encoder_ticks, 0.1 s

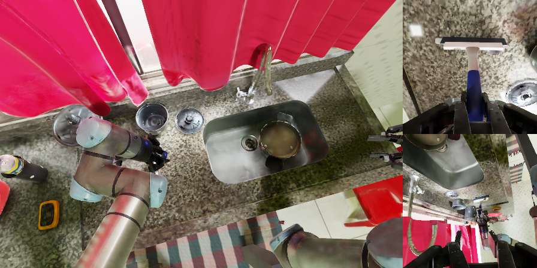R joints 15 -85 90 -36 -54 -158, 354 -512 356, 39 82 -41, -89 45 5, 45. L joints 63 -75 105 -130 -114 61, 532 58 157, -4 -42 -91, 100 0 -5, 26. Camera 289 -16 919, 36 -9 -93, -25 -97 0
2214,1077,3076,1641,1434,255,45,2761,1191,3243,573,757,2737,26

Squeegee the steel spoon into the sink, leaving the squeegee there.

2214,1077,3076,1641,1434,255,45,2745,1200,3236,563,756,2719,0
